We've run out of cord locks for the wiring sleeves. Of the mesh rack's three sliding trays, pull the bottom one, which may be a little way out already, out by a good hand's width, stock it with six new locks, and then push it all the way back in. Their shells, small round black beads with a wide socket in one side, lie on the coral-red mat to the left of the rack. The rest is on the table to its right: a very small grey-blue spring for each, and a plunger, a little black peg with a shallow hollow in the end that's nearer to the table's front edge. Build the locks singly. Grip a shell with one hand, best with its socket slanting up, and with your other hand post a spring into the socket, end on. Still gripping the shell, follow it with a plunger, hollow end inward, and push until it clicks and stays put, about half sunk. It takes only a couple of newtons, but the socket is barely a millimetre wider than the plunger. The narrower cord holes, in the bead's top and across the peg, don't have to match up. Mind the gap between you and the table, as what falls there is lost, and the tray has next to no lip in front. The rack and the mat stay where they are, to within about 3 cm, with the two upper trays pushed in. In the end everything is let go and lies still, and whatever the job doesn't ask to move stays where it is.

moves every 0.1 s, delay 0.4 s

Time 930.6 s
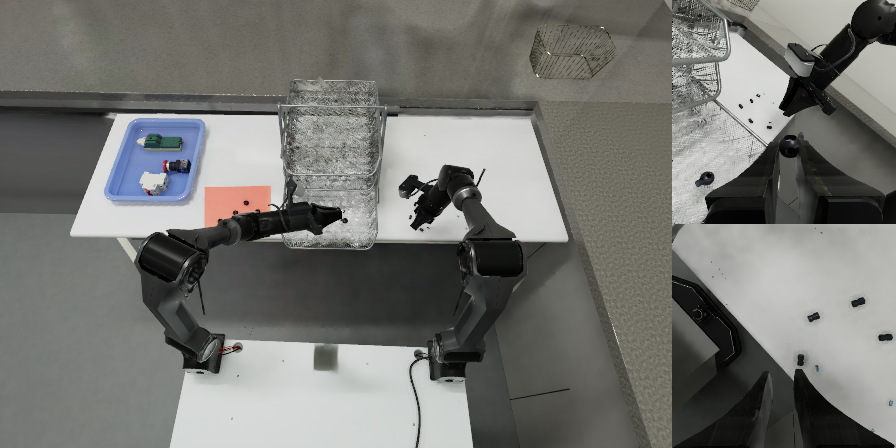C561 R558727380491599507563501577016 L501700368594520528534444425014

R504518510503498494500
R503517511505498494500
R505514509504498495500
R507511507504498495500
R509508507504498495500
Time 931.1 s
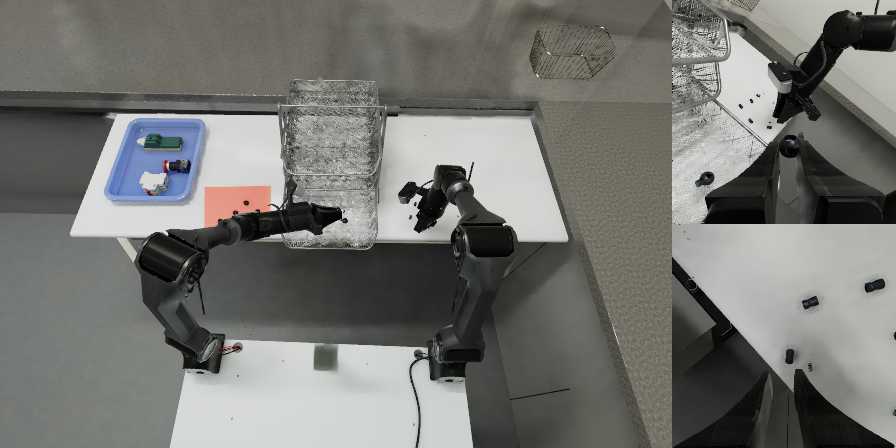C561 R560735380495600499561504579016 L501700368594520528534444425014

R510506507504499495500
R510505507504499495500
R509505507503499495500
R509504507503498495500
R508503505503498496500
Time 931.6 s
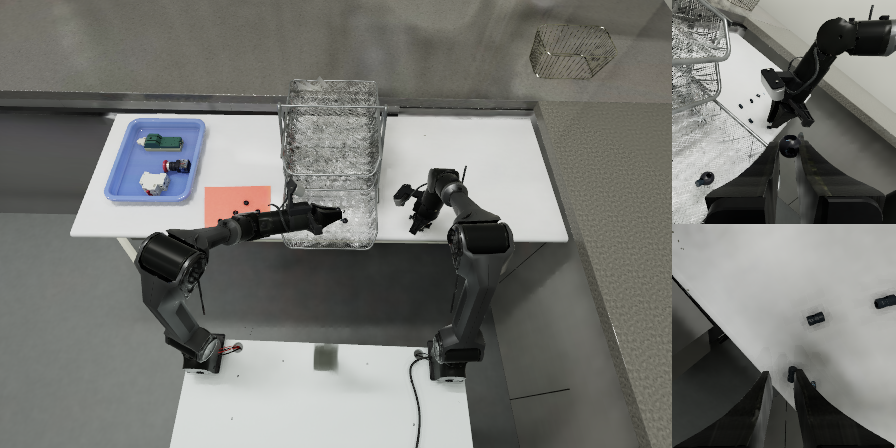C561 R559738381496600500560503580016 L501700368594520528534444425014

R505502504502499498500
R503501502
hold
hold
hold
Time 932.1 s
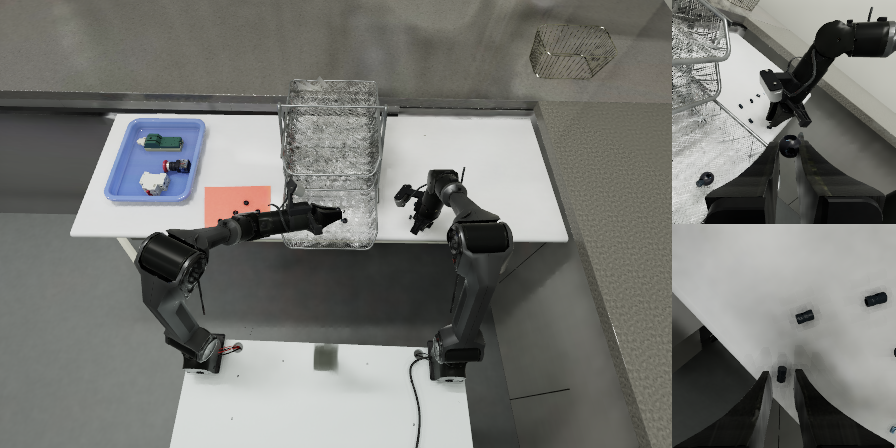C561 R560739382500600502559499580016 L501700368594520528534444425014

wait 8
R498503501500508500500
R496507501500515500500
R495509501500514500500
R495510500500507500500
R496509499
R497509498
R497506498
